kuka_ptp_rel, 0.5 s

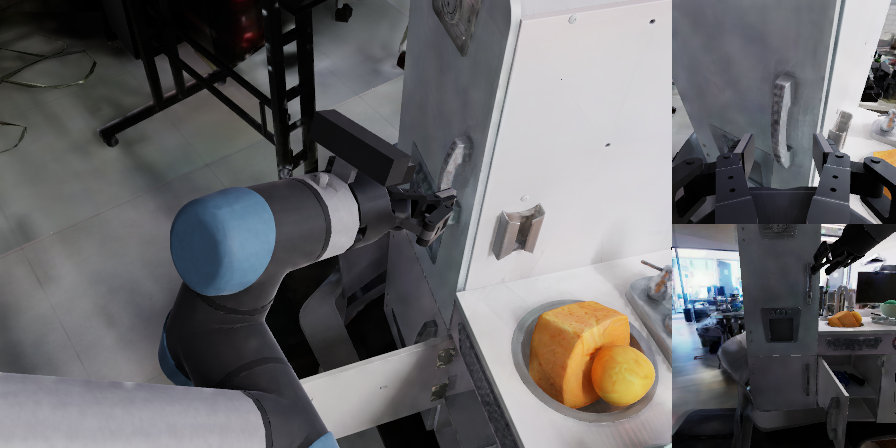R joints -184 -74 118 -199 -75 -8, 667 157 277, 88 21 -43, 23 -97 0, 46. Camera 303 -251 807, 36 57 -74, 85 -53 0

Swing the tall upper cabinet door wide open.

PTP_REL {A1 1.11, A2 4.54, A3 -2.72, A4 -2.00, A5 -0.89, A6 0.60}
GRIP(24.0)
